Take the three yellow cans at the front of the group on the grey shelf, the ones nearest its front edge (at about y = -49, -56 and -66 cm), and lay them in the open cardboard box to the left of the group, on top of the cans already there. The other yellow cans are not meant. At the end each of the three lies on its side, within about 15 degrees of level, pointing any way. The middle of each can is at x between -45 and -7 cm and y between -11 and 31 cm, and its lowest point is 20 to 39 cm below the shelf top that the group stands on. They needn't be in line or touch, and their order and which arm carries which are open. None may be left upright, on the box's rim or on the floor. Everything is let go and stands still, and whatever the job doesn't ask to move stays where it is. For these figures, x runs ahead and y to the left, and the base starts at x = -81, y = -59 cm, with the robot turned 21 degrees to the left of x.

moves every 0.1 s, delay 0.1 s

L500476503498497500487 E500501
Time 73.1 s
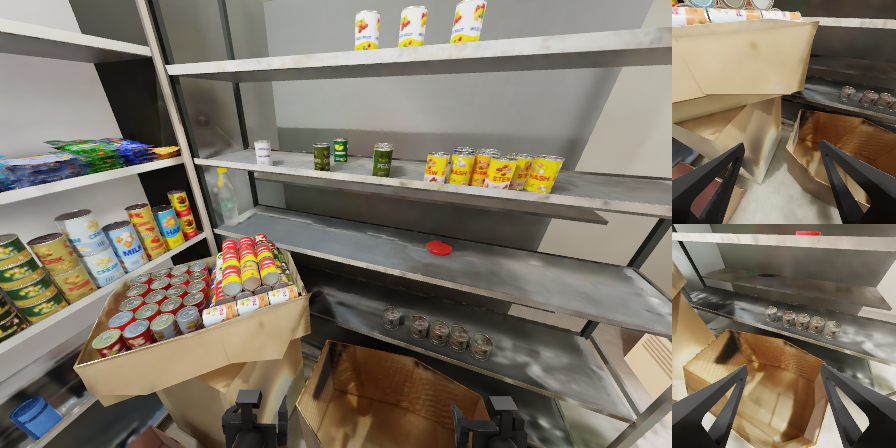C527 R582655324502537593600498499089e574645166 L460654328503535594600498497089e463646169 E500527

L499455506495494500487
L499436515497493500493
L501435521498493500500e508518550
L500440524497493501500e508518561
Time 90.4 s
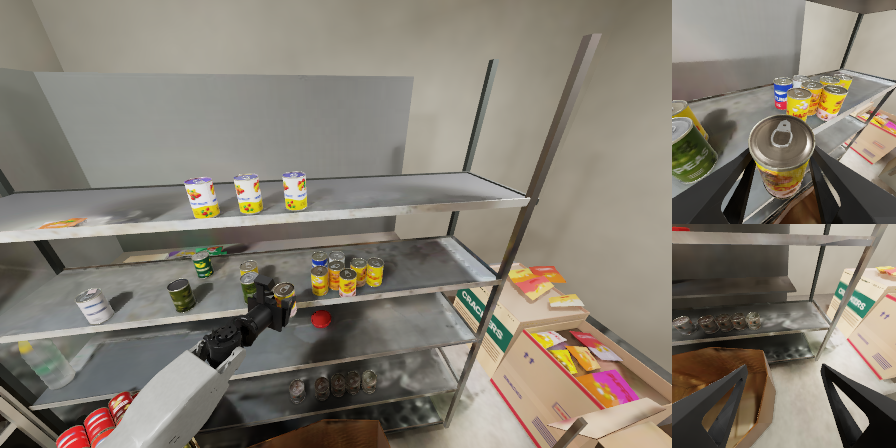C527 R581753324502537593600498499089e571659195 L464625375540522589591499459057e395634231 E500527

L489497466501510500490
L490495466501510500490
L491495468501509500490
L496497480501506500490
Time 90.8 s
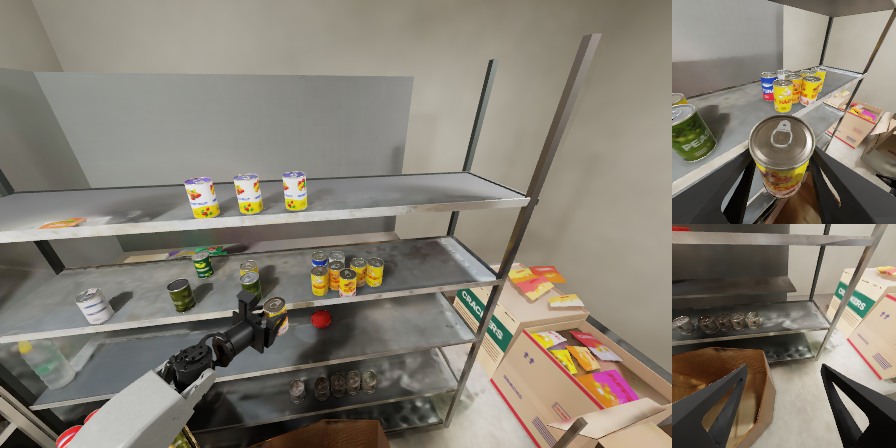C527 R581753324502537593600498499089e571659195 L460625362552522583585499447057e384626220 E500527

L497498483500505500490
L498494484501505499490
L497492484502505500490e492489487
L497495487501504500490e494492489
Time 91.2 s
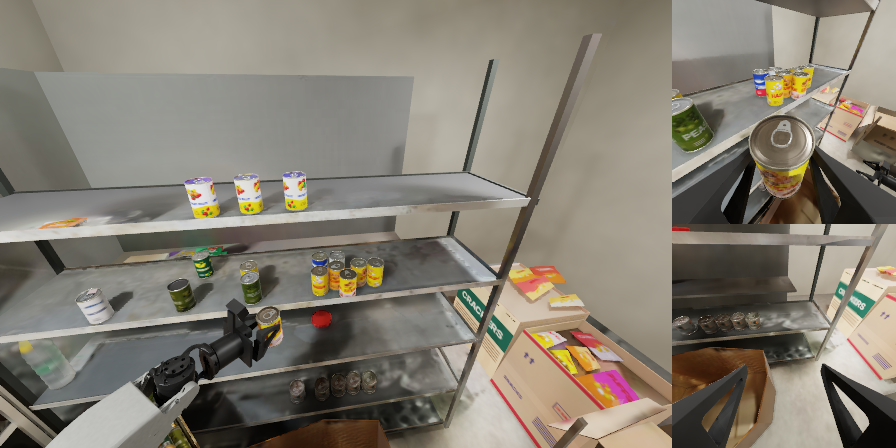C527 R581753324502537593600498499089e571659195 L458626354558522578581499441057e379620214 E500527

L499495489501503499490
L501495490
L500493492501502500490
L500492492502503500490
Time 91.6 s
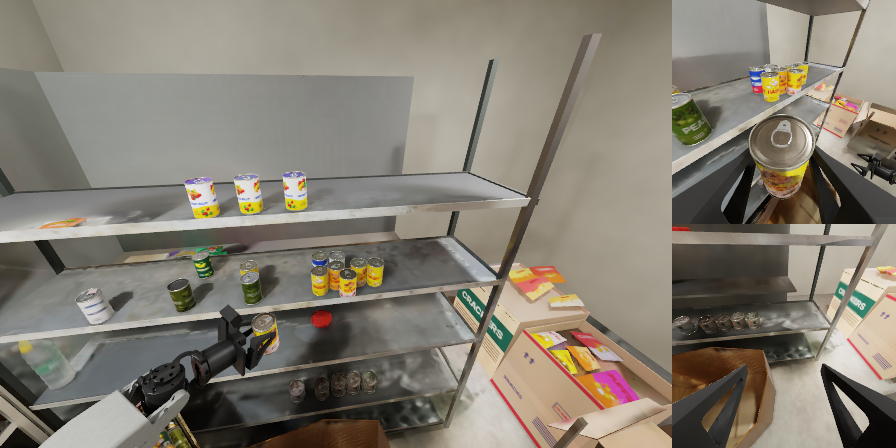C527 R581753324502537593600498499089e571659195 L457627350560523576579499438057e377618211 E500527

L500492492502503499490
L500493494
L501493496
L502492498
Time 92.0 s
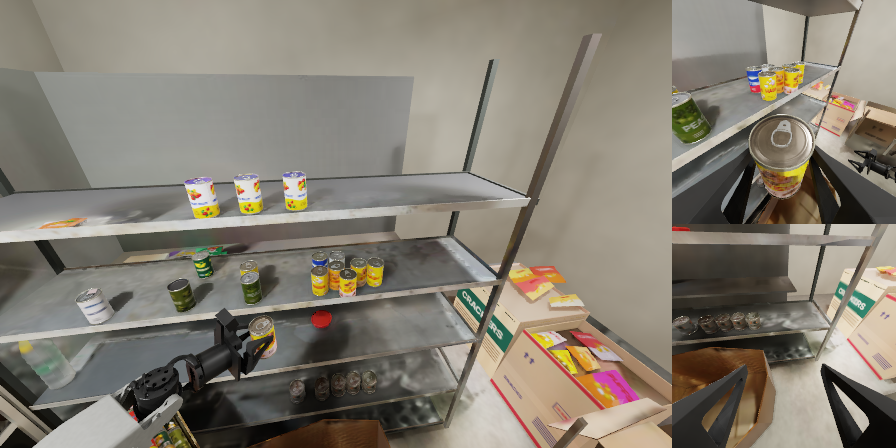C527 R581753324502537593600498499089e571659195 L456627348562523575577499436057e375616209 E500527

L502491500
L502491500
L502491500
L501493500
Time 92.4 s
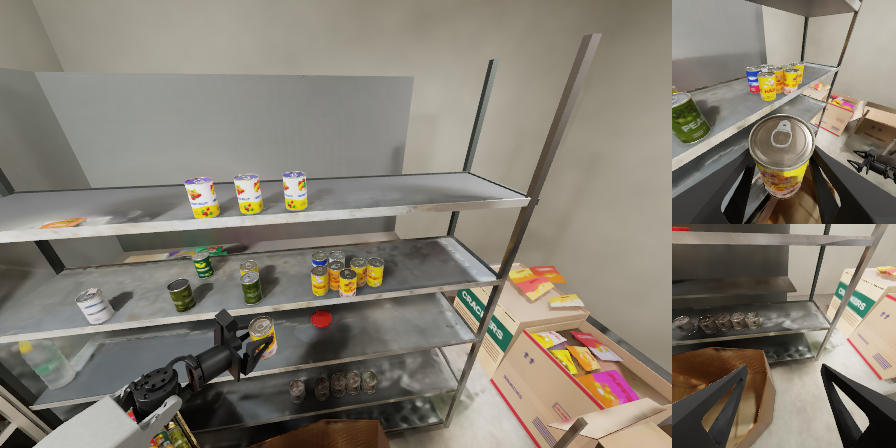C527 R581753324502537593600498499089e571659195 L456626348562522575577499436057e375615208 E500527

L501496500
L501498500
L500498501
L500498500
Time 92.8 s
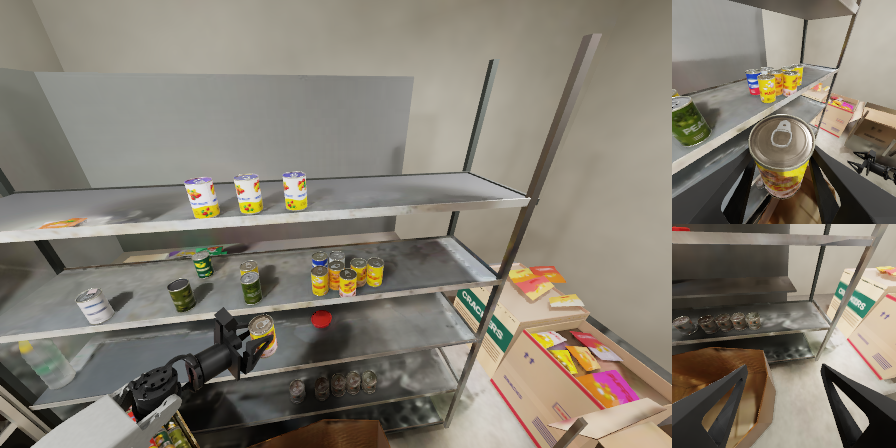C527 R581753324502537593600498499089e571659195 L457625348563521575577500436057e375615209 E500527

hold
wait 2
L499501501500501501490e499498501
L495504504501501503490e499497503
L489509509503500507490e498496505
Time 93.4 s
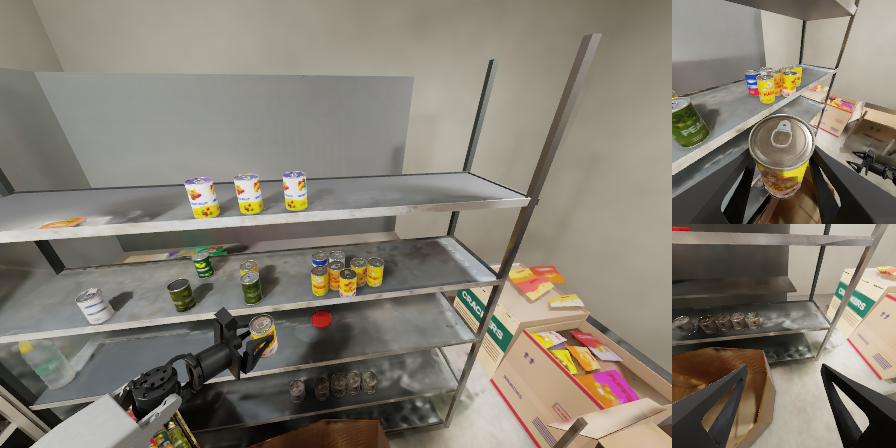C527 R581753324502537593600498499089e571659195 L457625347564521574576500435057e375615209 E500527

L483514514506500510490e498496507
L478521517506500513490e497495509
L474526519507501515490e496493511
L469528520508503518490e495492512
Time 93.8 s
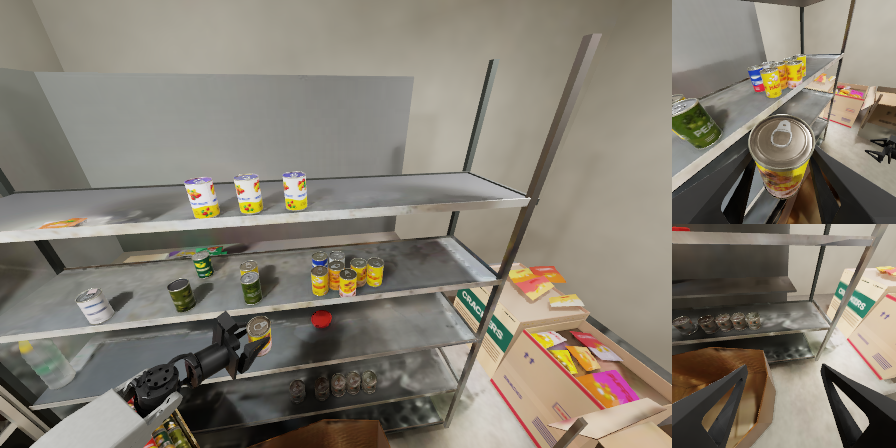C527 R581753324502537593600498499089e571659195 L451634353561525575573519434057e374613212 E500527

L464531521508504521490e495491513
L458535521508504524490e495490514
L454538518507506526490e494489514
L449541514506508527490e494488514
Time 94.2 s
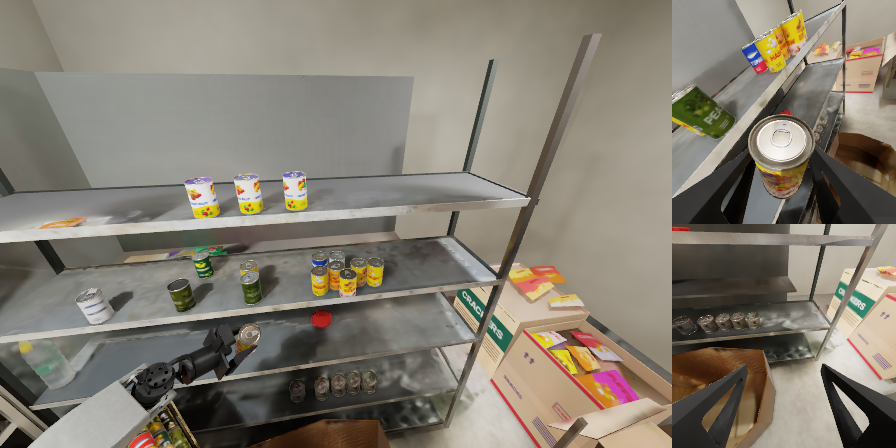C527 R581753324502537593600498499089e571659195 L439647358559535573558545432057e372611217 E500527

L442544511504509529490e494487514
L435545508502510530490e494486514
L429545503500511531490e493485514
L422542498497511532490e493484513
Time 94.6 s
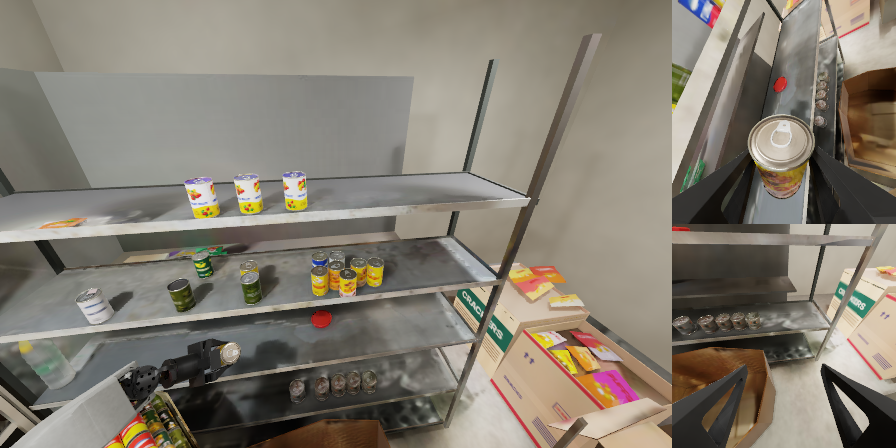C527 R581753324502537593600498499089e571659195 L415671359551558564516566427057e370606222 E500527

L414540493495511532490e494484512
L409535488493511531490e494484511
L405530482491510530490e494484510
L404522478489509529490e494485508
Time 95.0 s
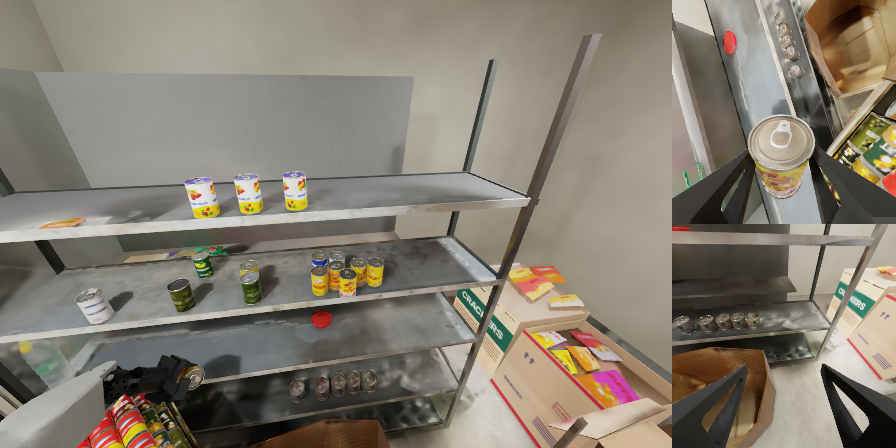C527 R581753324502537593600498499089e571659195 L386688353533580549477558422057e368602226 E500527

L404515475488508527490e495485507
L408508473488507525490e495486506
L413501471488505523490e495487505
L421496471488504520490e496488504
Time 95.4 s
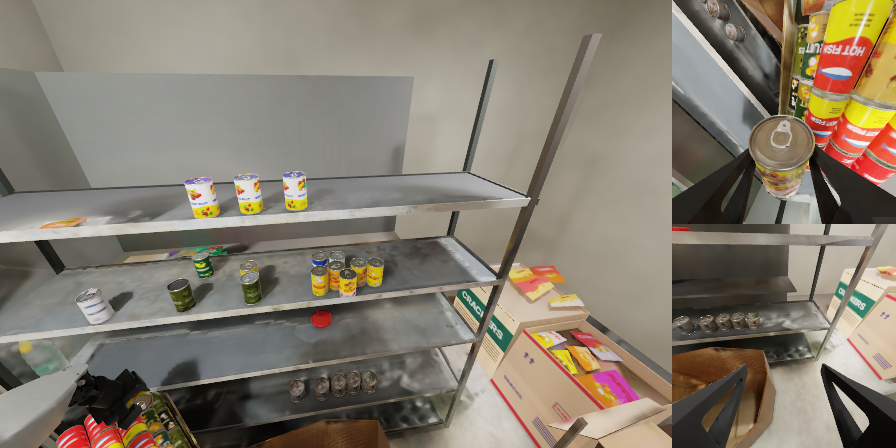C527 R581753324502537593600498499089e571659195 L346696340503596528447525419057e366597229 E500527

L431494473489503517490e496489503
L444492478491502514490e497491503
L458491485494501511490e498493501
L473492491497500507490e498495500
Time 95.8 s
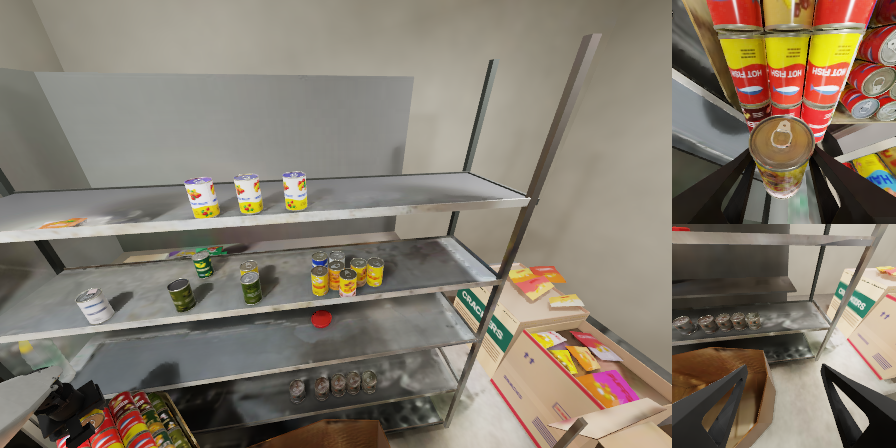C527 R581753324502537593600498499089e571659195 L326696331487598515440504420057e365594230 E500527

L486495496500499503490e499497500
L493498498
L495499499
L495498499
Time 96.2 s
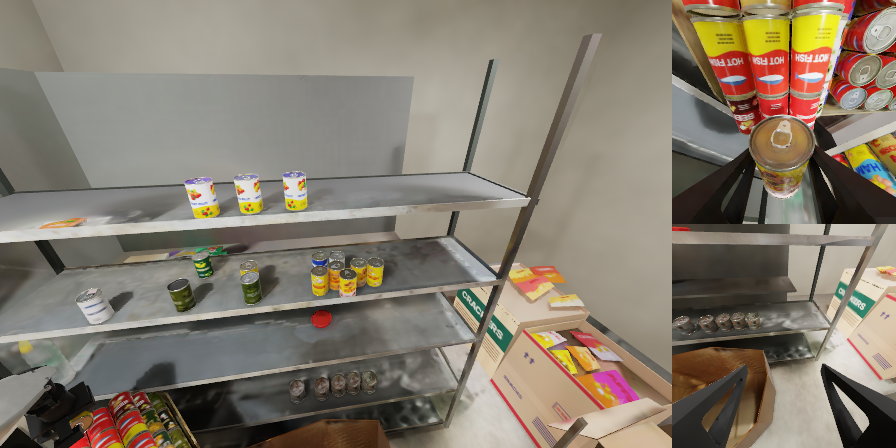C527 R581753324502537593600498499089e571659195 L323695329484598514440501420057e365593230 E500527

L495498499
L495498500
L496498499
L498498500
hold
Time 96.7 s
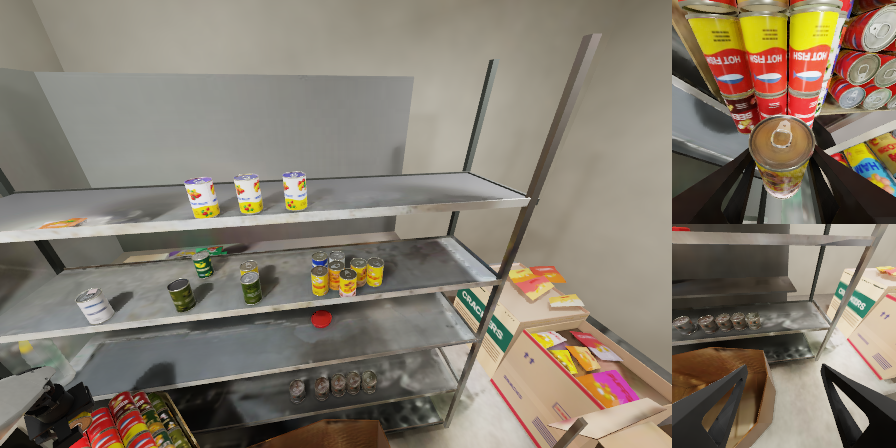C527 R581753324502537593600498499089e571659195 L322694329483598514440500420057e365593230 E500527

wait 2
L500502500
L499505500
L499507500
L501508500
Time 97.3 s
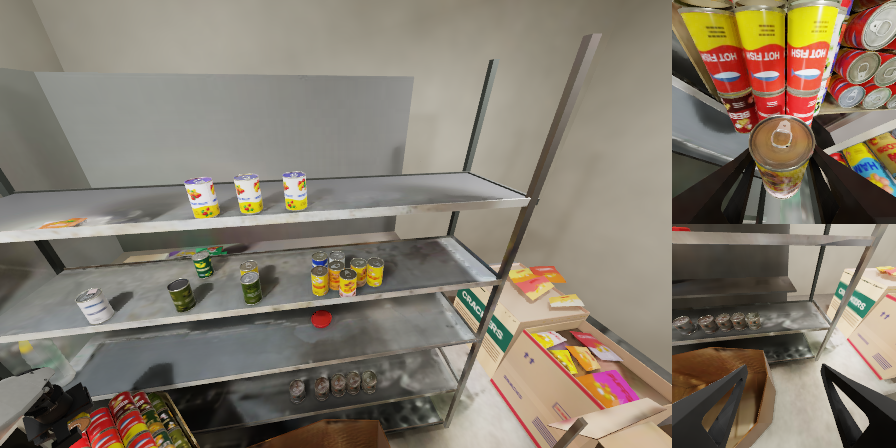C527 R581753324502537593600498499089e571659195 L321696329482597514440500420057e365594230 E500527

L502508501
L501505501
L501505500
L500506500
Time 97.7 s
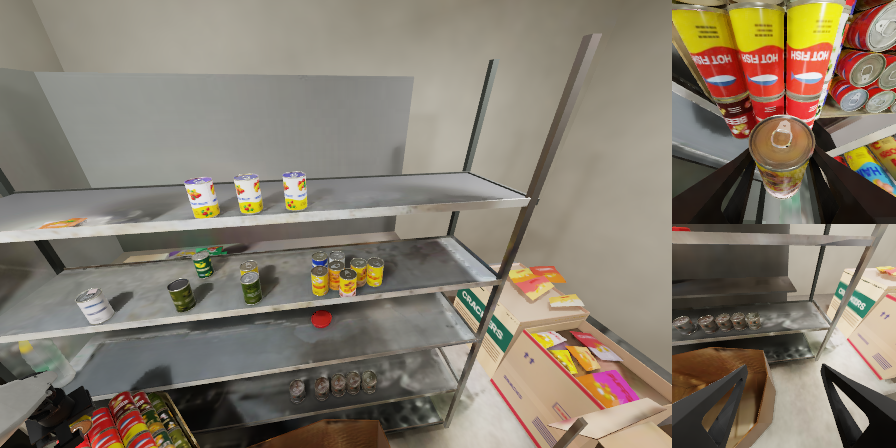C527 R581753324502537593600498499089e571659195 L321698329482597514440500420057e366596231 E500527

L500507500
L501508500
L502507501
L501505501
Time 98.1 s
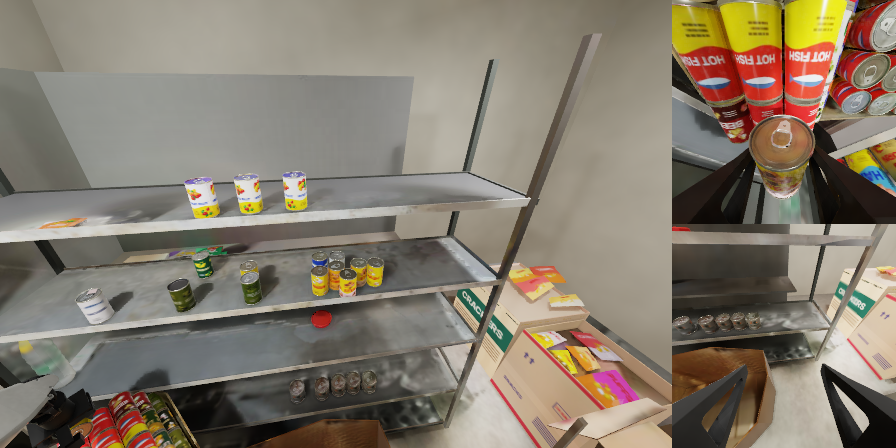C527 R581753324502537593600498499089e571659195 L320701328482597514440500420057e367598232 E500527

L501505501
L501506501
L501507501
L502508500e502500507
